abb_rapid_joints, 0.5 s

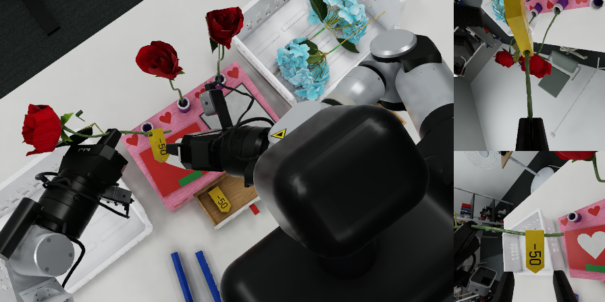R joints -58 -37 64 -135 -4 77 32, 318 67 333, 63 53 -57, -11 -66 -74, 42. L joints -19 50 4 -113 99 52 -79, 401 158 380, 46 -82 -34, 56 57 -60, 4. Camera 104 121 1354, 15 -11 -98, -60 -80 0
T_ROB_R: MoveAbsJ [-58.4,-36.8,63.5,-135.4,-3.8,76.9,32.1], vmax, fine, tool0;
T_ROB_R: g_MoveTo 42.2;
T_ROB_L: MoveAbsJ [-19.3,49.5,4.1,-112.9,99.0,51.8,-79.0], vmax, fine, tool0;
T_ROB_L: g_MoveTo 4.0;

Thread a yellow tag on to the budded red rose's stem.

T_ROB_R: MoveAbsJ [-58.0,-37.5,63.3,-137.0,-4.0,77.6,32.3], vmax, fine, tool0;
T_ROB_R: g_MoveTo 42.5;
T_ROB_L: MoveAbsJ [-22.6,56.4,8.7,-111.6,104.3,59.8,-77.7], vmax, fine, tool0;
T_ROB_L: g_MoveTo 0.0;
